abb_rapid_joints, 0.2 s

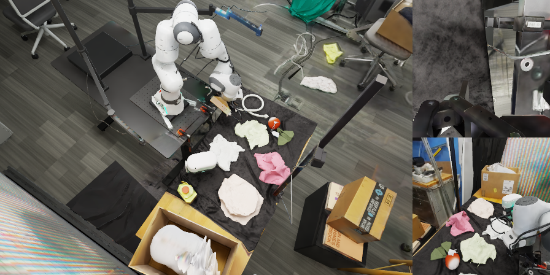R joints 68 7 -27 -161 29 157 -79, 238 204 54, -20 0 -98, -98 -3 20, 88. Camera 800 -582 1508, -30 34 -89, 75 67 0
MoveAbsJ [68.4,7.4,-26.8,-161.3,29.1,156.9,-78.8], vmax, fine, tool0;
g_MoveTo 88.1;

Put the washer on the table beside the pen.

MoveAbsJ [67.8,7.6,-25.9,-162.0,29.9,157.7,-79.8], vmax, fine, tool0;
g_MoveTo 88.2;
